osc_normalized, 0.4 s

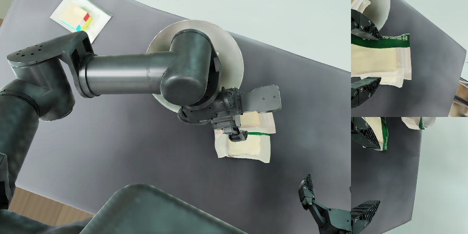R 259 -345 183, 79 12 -60, 16 -99 1, 105. L 331 -88 176, 20 -42 -88, -90 -43 0, 77. Camera 155 31 947, 15 5 -99, 34 -94 0

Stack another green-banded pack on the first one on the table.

[0.000, 0.000, 0.000, 0.000, 0.000, 0.000, -1.00, -0.180, -0.289, -0.091, 0.001, 0.015, -0.282, -0.42]
